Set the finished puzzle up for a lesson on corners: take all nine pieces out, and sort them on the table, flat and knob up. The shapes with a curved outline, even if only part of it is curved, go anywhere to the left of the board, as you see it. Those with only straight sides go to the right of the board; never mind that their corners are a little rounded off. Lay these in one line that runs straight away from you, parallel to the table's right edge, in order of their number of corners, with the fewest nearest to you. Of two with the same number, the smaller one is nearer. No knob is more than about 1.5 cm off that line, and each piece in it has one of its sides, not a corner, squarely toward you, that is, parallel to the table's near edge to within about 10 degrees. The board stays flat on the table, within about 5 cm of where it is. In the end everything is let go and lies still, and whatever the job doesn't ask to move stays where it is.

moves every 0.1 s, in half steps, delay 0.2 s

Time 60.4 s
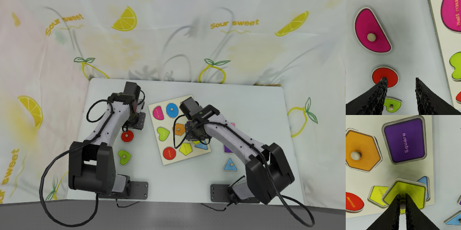C568 R529713311500600501600500503010 L464712323501600501599500485041

R571486548498516502492 L562492536496482502500
R554490535498512502492 L550494525496486502500
R552498531496510500492 L548494523496484502500
R556498533494512500492 L550494525496482502500
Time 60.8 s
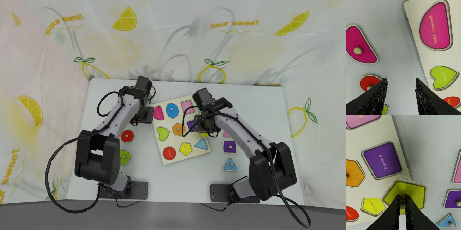C568 R538711319499600503600501492010 L472711328501600501599499490041

R569498548496516502492 L562494534496482502500
R554496533496512502492 L550496523496486502500
R552496531496510502492 L547496521494484502500
R554498535496512502492 L549496521494482504500
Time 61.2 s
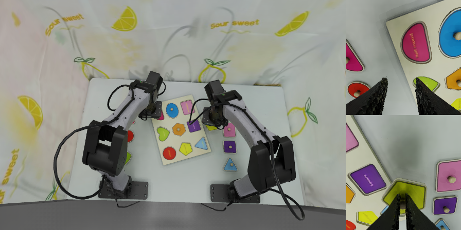C568 R547711326500600503598501482010 L481711334501600502600499495041

R567498546496518502492 L564494532496482504500
R554498531496514502492 L551498519496488504500
R552498529494512502492 L547498517494486504500
R550500527494512502492 L541498517492484504500
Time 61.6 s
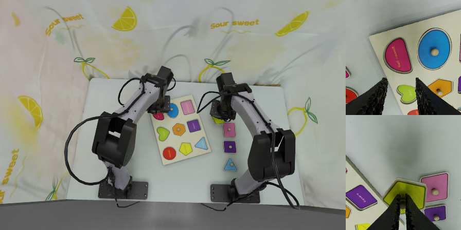C568 R556711334500600503596501472010 L490711339502600502600498500041

R552500531494512502492 L545498521494484504500
R552502525494512502492 L545500515494488504500
R541500517494508502492 L536500506492490506500
R529500508496504502492 L524500503494490506500
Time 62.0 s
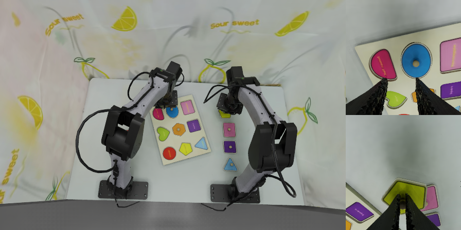C568 R563711340500600503593501464010 L497711345502600502600498505041

R520510499 L514510495494492506500
R514516493494498502492 L505518490494494506500
R512522495494498502492 L505522492494496506500
R512526495 L506526494494496506500
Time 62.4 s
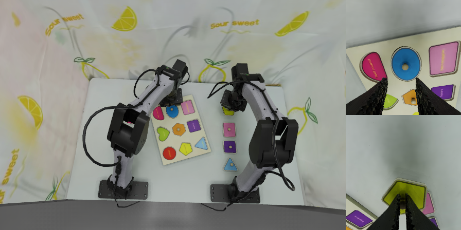C568 R567712343500600503592501460010 L501711346502600502600498508041

R512526497 L506528494494496504500
R510526497 L504530496496496504500
R510528497 L506530496
R510528493 L504528496
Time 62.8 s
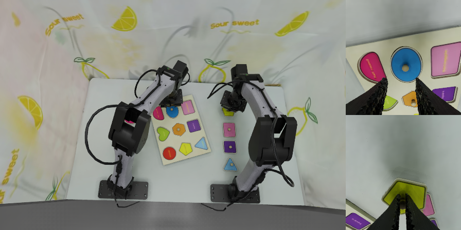C568 R567714343500600501592500460010 L501712346501600500600499508041

R510524493 L504526494496498504500
R510518493 L504524494496498504500
R510516495 L504522494496498504500
R510516493 L504520494
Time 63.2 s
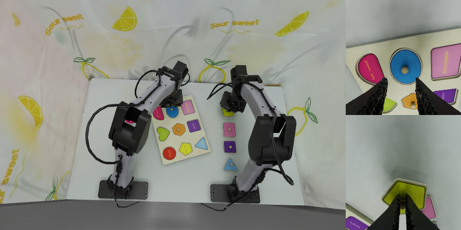C568 R567716343501600501592500460010 L501713346501600501600499508041

R510516493 L503520492496498504500
R510516493 L503520492
R509516491 L503520492496498504500
R509514491 L503520492496498504500
R509514491 L503520492496498504500
R509514491 L502518492
R509514491 L500512496
R509514491 L498504500
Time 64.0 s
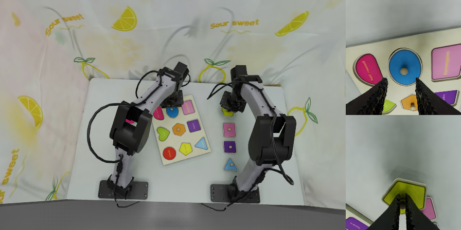C568 R567716344501600502592500460009 L501715346501600500600499509041

R506512494
R502508498
R498504500
R498504500
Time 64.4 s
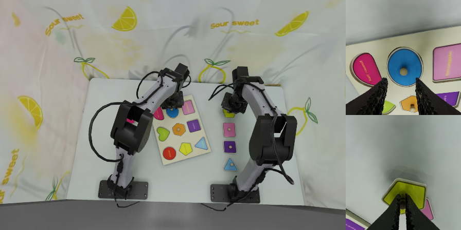C568 R569717342501600501592500460009 L502716345500600499600500509041

R498504500
R498504498
R498502498
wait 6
L502510502
L504522502
R502514502502500502492 L504530502
R506524506506498500492 L504534502
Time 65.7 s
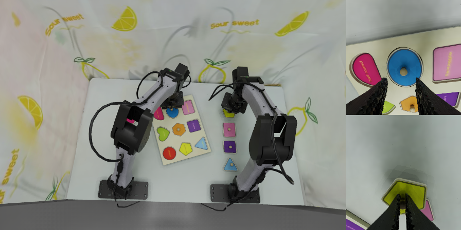C568 R569717343500600501592500461009 L502717345500600499600500509041

R508532507506498500492 L504528502
R507530514508498500492 L504522504
R503524516508498500492 L502522502
R501520514506500500492 L502526502
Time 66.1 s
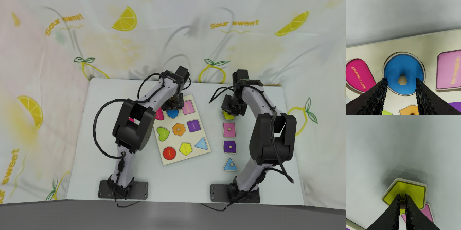C568 R570721342500600501592500461009 L502721345500600498600500510041

R499520514 L502536500
R499524512 L500544500
R498518508504500500515 L500544498500500502467
R498518506502500500515 L500544498500500502467
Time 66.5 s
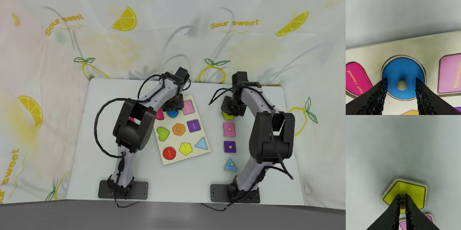C568 R570725342500600502592501461010 L502723345500600499600500510041

R498516504502500500513 L500544496498500500483
R504516500 L498544492
R504516500 L497544490
R504516500 L500544492
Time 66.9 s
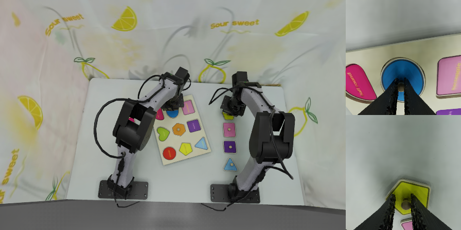C568 R569725343498600504592503462023 L502723346500600501600500510010

R504490500 L498506492494500502490
R504466500 L498468492494500502490
R502444500500500496518 L496446492496500502491
R498422500500500496518 L496424496496500500491
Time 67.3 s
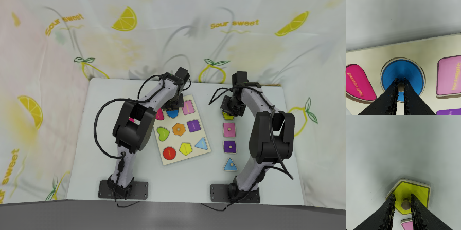C568 R569725343498600504592503462024 L502723346500600501600500510009

R474416494502496496509 L474424502498500500491
R447418481504494496500 L454426505
R424430469502492496500 L434440506
R412442465502492496500 L423440515
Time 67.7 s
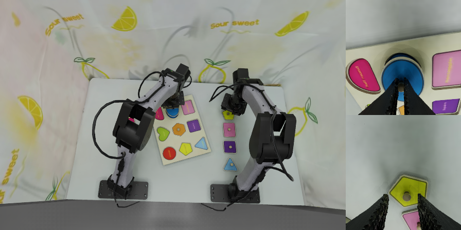C568 R568720343498600502593503462041 L502718347499600499600501510009

R418458463500494496500 L425440519506504496491
R423466459500498496500 L429444514506508496491
R423472457500498496500 L428452508504508496491
R425472457500498496500 L430458504502510498491
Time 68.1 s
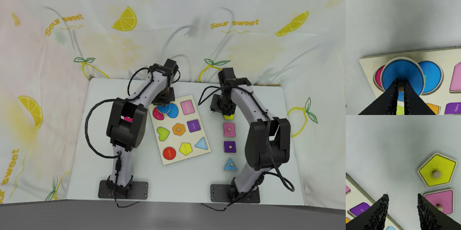C568 R554715340497600503595503470041 L490716350499600498599502513009

R423472459502498496500 L428462502502508498491
R423472459502500496500 L428462502502508498491
R425472459502500494500 L430462502502508498491
R425470459502500494500 L428462504504508498491
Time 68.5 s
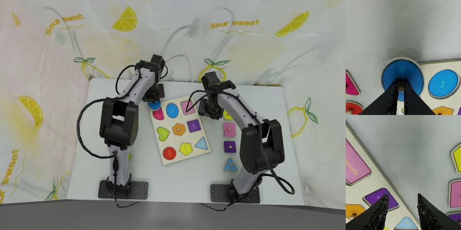C568 R540715335497600501597503476041 L480715353499600498599501513009

R425470461502500496500 L428462504504510498491
R430470466502500496500 L432462506504510498491
R426470471504500496500 L432462506504508498491
R428470476504500496500 L436464508504508498491
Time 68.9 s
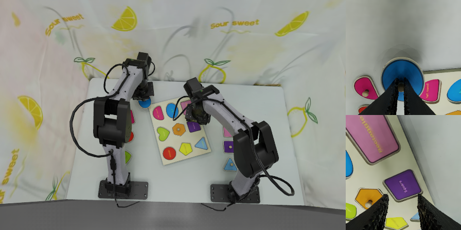C568 R527715328497600500598502481041 L468715355499600498599501513009

R439476478 L446464507504508498491
R453484481500502494500 L456464509504508498491
R465486482500502492500 L467464510504508498491
R477486487500504494500 L477466509504508498491
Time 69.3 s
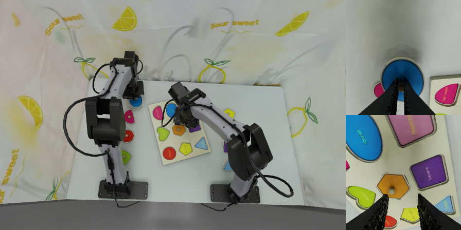C568 R515713325496600501599504485041 L458715356499600497599501513009

R485492491502504494500 L484480505502508498491
R494500494502504494500 L490494503502506498491
R494504496502504494500 L492500500
R494508496502502494500 L492506500
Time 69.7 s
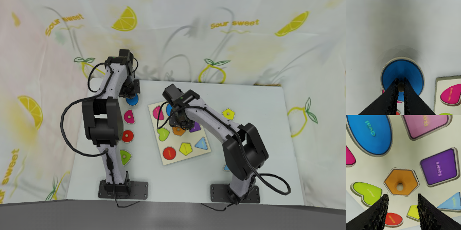C568 R512713323497600500599503485041 L455714358499600499599501511009

R494504498504502496500 L492506500
R494506498504502496500 L492510500
R494508500504502496500 L494512502
R496514498504502496500 L494516502
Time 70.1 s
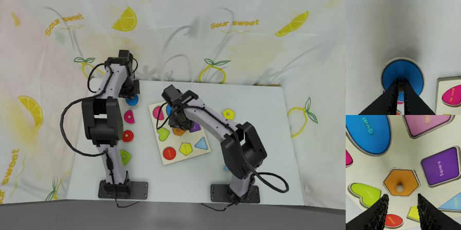C568 R511714323498600499599502484041 L455715358499600499599501511009

R496514498504502496500 L494516502
R496508498504502496500 L494512500
R494502500506502496500 L494506500
R494500500506502496500 L494502500
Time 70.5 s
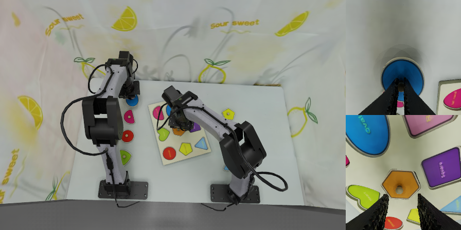C568 R512716322498600499599502484041 L455717358499600499599501511009

R496500498504502496500 L494500502
R496500498504502496500 L494500500
R498500500504502496500 L496500500
R498500498504502496500
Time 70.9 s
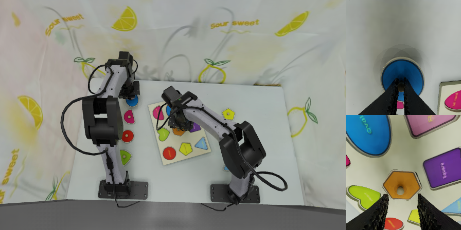C568 R511716323498600499599502484041 L454717358499600499599501510009

R498500498504502496500
R498500498504502496500
R498500500504502496500
R498500500504502496500
R498500500504502496500
R498500500504502496500
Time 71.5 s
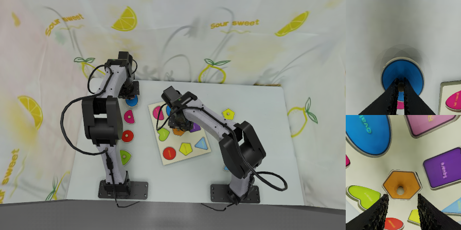C568 R511717322498600499599502484041 L454717358499600499600501510009

R498500500504502496500
hold
hold
hold
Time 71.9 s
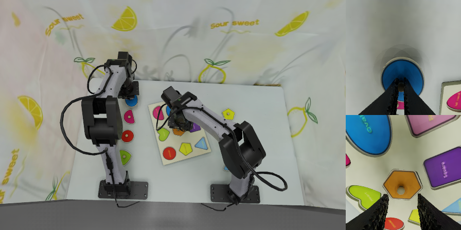C568 R511717322498600499599502484041 L454717358499600499600501509009

R496512498
R492522497
R492532497 L498510502
R492534498 L494522504
R494526502 L494530506
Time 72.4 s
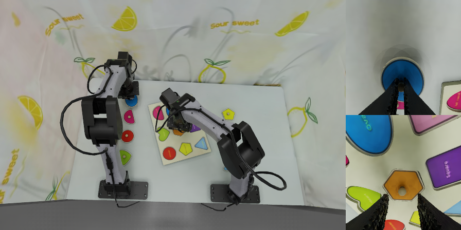C568 R510719322499600500599501484041 L454717358499600499600501509009

R494520504 L496534506
R496518506 L498532506
R498520504 L500528506
R498526502 L500530506
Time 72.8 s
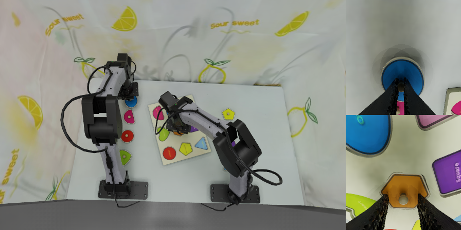C568 R509723321499600500599501484041 L453721358500600499600501510009

R500536502 L502534504
R500534500502500498468 L502528502500500500515
R500534500502500498468 L502520502498500500515
R500534498500500500483 L502520498498500500512
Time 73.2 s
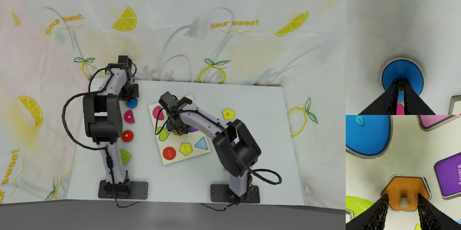C568 R510723321499600500599501483034 L453724358500600500600500509010

R500500500 L500500500500500500500
R500500500
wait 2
R498488502500500500490 L500486502502500500518
R498476502500500500490 L500472502502500500518
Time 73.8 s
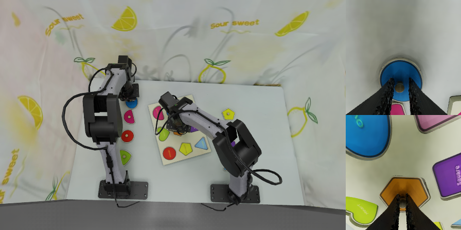C568 R510723322500600501599500483010 L453724359501600500600499509023

R502454504500502500492 L498456496504502502540
R504432506500502500492 L495438490508504503540
R527426520500512502492 L494416470514506503539
R550428533500520502492 L495398450516508503519
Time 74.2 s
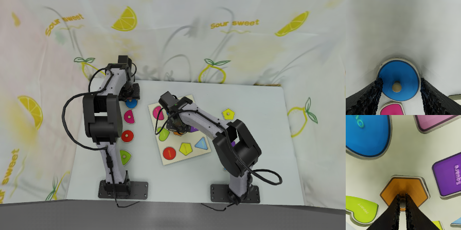C568 R510722322500600501599500483010 L454724359502600501600498509064

R558438530500522502492 L495406452516508503508
R566444538502526502492 L493416456516506503500
R567448540502528502492 L493430446512506503500
R573450548502532504492 L492434434512506505500
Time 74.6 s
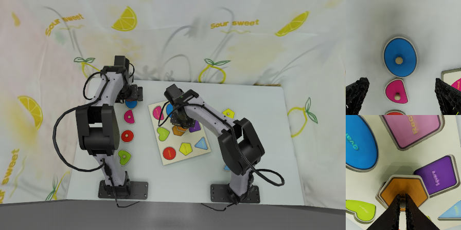C568 R515718326501600500597499475010 L453713353502600508600498506093

R561452540504526504492 L493438450512506503500
R561458540502526504492 L493434454514506503500
R562462538502528502492 L493436452514506503500
R571464548502532502492 L494436438512506503500
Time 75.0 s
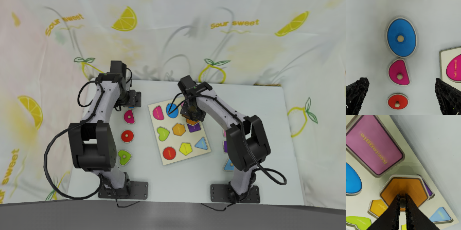C568 R526717333501600500592499461010 L453706344502599512600498503093

R562470538500528502492 L495440450512504503500
R562478536498526502492 L495442458510504503500
R564484534494528500492 L496448462508504503500
R575488541494532500492 L495450458506506504500
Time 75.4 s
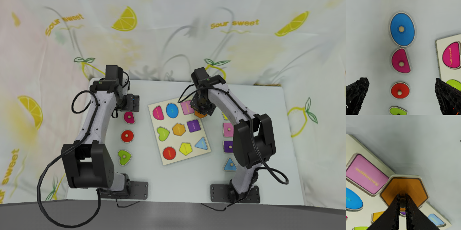C568 R536714341499600502586502448010 L453698338502598519600498500093

R564486532494528500492 L496456464506504504500
R562486530494528502492 L496460472506504504500
R564484532494528502492 L497466478
R575486539494532502492 L497466480504502502500
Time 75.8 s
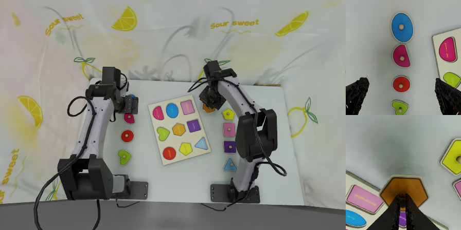C568 R546714348500600502577501437010 L453693335501597523600499498093

R564486530494528502492 L497468482
R562488526494528502492 L495468486506502502500
R558488524492526502492 L497470490506502502500
R558490528494526502492 L498474492
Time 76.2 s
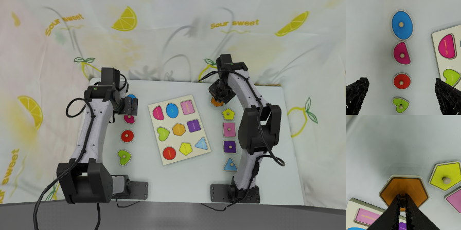C568 R557714355500600502567501426010 L452692333501597523600499497093

R545490515494520502492 L500474492
R538490506492518502492 L500474492
R530486506492516502492 L500474494
R529486508494514502492 L500474494
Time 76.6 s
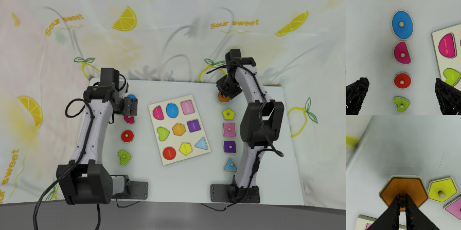C568 R565714361500600501559501419010 L452691333501597523600500496093

R526498500494512502492 L500474494
R520506493494508502492 L500474494
R511510491494506502492 L500474494
R510512493496504502492 L500476496
